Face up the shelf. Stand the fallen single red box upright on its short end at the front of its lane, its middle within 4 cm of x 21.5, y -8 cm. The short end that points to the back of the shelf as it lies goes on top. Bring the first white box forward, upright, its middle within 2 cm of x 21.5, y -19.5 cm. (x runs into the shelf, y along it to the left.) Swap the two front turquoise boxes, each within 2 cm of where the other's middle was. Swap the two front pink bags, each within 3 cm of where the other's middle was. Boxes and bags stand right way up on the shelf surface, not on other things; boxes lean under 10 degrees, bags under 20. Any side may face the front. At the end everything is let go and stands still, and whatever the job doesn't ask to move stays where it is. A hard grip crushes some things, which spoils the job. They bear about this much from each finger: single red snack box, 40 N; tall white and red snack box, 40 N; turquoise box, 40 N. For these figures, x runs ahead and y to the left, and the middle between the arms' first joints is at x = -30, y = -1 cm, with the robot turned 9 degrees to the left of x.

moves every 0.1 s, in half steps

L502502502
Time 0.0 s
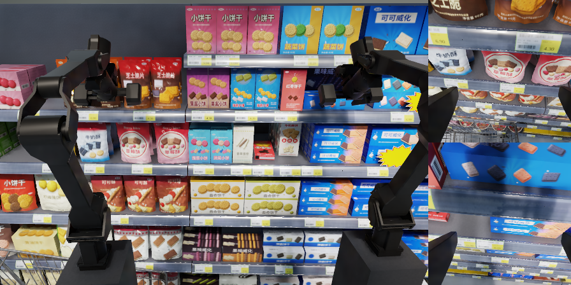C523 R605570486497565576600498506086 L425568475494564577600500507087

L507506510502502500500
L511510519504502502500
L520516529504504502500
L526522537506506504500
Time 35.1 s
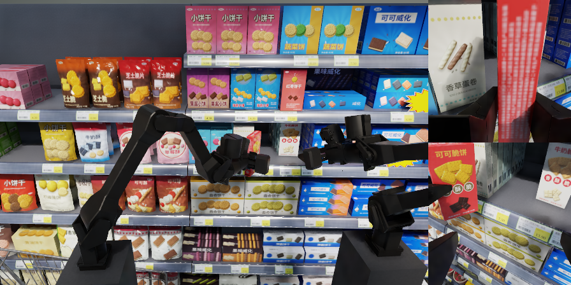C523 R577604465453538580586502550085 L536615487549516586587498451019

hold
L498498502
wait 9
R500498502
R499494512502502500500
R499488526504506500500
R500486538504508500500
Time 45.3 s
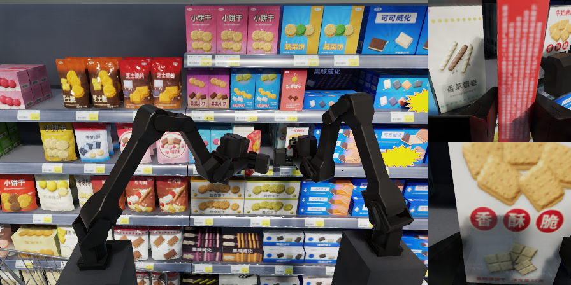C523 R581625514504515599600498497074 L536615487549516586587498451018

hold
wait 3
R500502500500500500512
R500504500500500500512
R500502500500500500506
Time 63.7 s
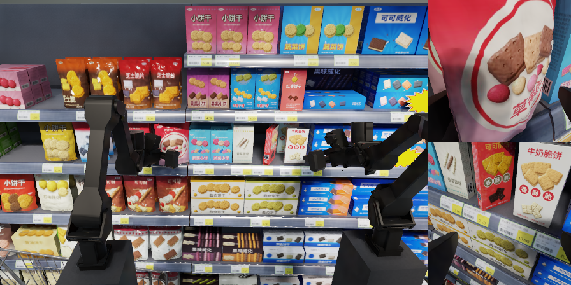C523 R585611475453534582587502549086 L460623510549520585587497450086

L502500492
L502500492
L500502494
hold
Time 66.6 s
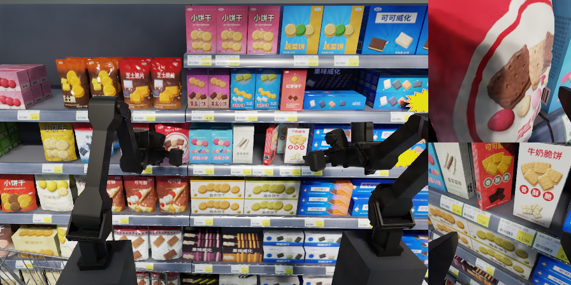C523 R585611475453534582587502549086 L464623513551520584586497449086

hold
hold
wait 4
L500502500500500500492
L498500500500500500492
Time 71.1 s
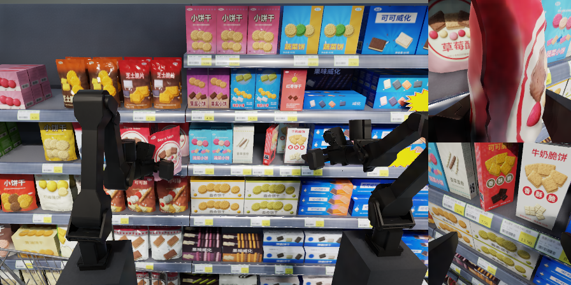C523 R584610476452535580586503551086 L460621486550520584586497449039

R479492515491490490500
R473490517491488488500
R467488516489486487500
R461488516489484485500
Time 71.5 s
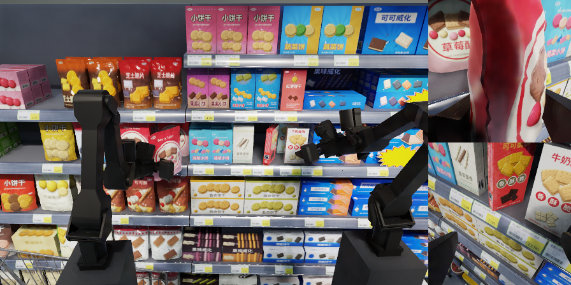C523 R578608479448546572581499559086 L460621486550520584586497449039

R457484516489482485500
R455484512487478483500
R450482507485476481500
R448478503487476479500
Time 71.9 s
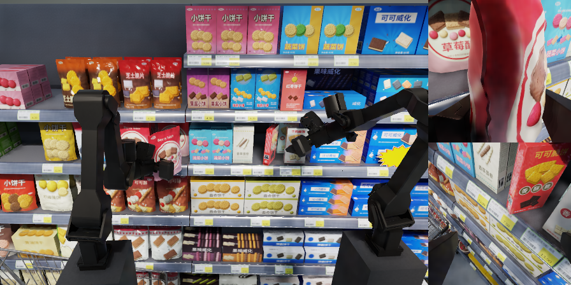C523 R568605482444559559571496571086 L459621486550520584586497449039

R446478497487474479500
R447478491487472479500
R445476485487470477500
R447474479487470477500
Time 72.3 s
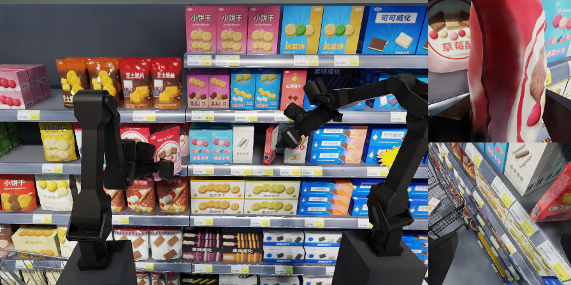C523 R557600480444572542554494584086 L459621486550520584586497449039

R448472473489470477500
R454476466487470479500
R458474464489468479500
R462472460489468479500
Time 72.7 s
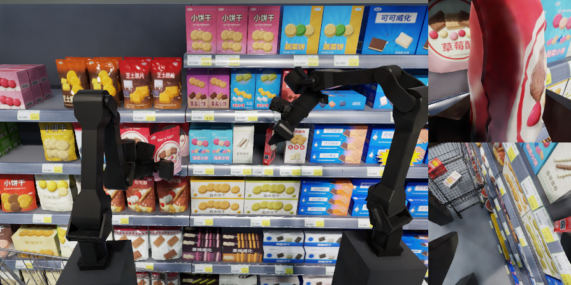C523 R548595473449583523534495594086 L459621486550520584586497449039

R468474456491470478500
R472472455491472482500
R478474457491472482500
R482478457491474484500
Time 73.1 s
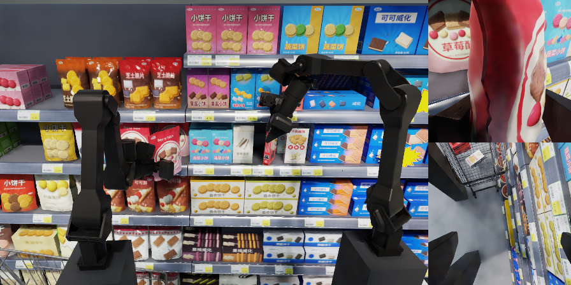C523 R542590464456590507514499599086 L459621486550520584586497449039

R484480459493476486500
R488480465493478488500
R492484468495482488500
R495488474495486490500
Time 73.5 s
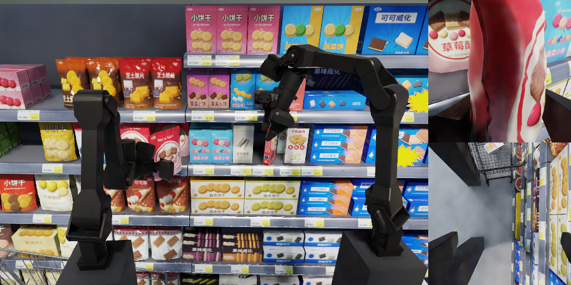C523 R540586458462593499501502600086 L459621486550520584586497449039

R497492482498490494500
R499494488498494496500
R500496496
hold
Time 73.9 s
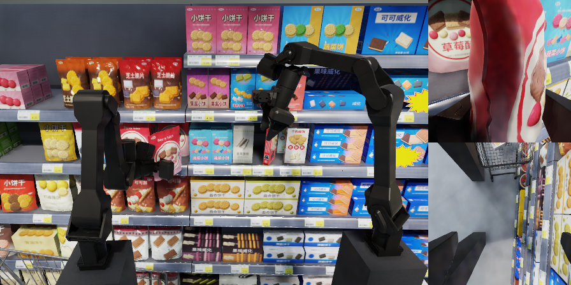C523 R539585456466594496497504600086 L459621486550520584586497449039

hold
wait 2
L512500499500502500490
L546498498500512500490
L590498493500522500490
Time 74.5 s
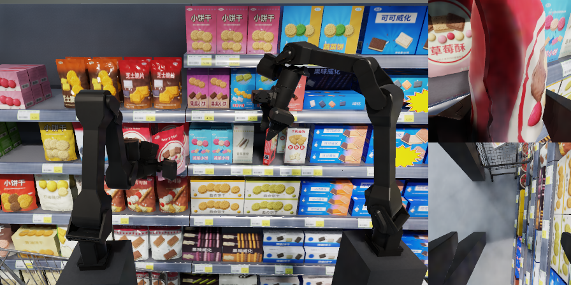C523 R539585456466594496497504600086 L466621485555519581583497444038

L629498483500532500490
L659496468500540500490
L676494449500546500490
L684494428498548500490
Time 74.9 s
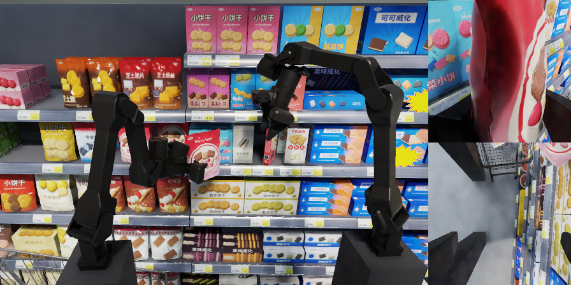C523 R539585456466594495497504600086 L493620479573519566567498426038

L678494413498546500490
L661494401498542500490
L633496405500536500490
L600496421500528500490
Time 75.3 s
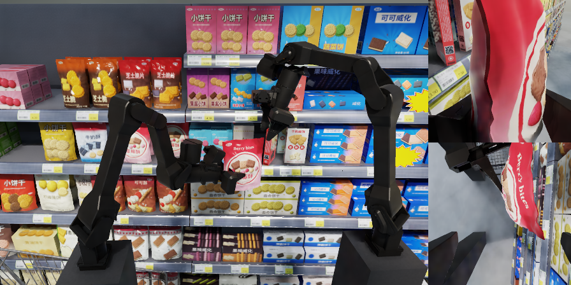C523 R539585456466594495497504600086 L525619460589520541542498409038

L559500449500518500490
L523500481500508500490
L502502496
hold
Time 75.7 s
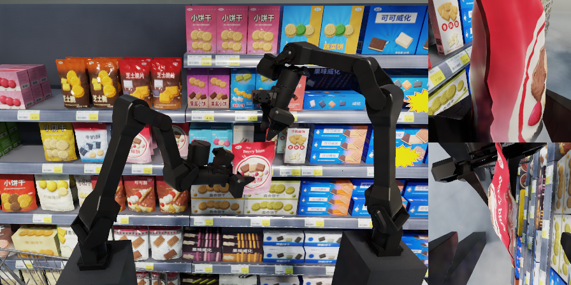C523 R539585456466594495497504600086 L532619454592520534535498406038

hold
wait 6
R494510500
R480538501
R468574500
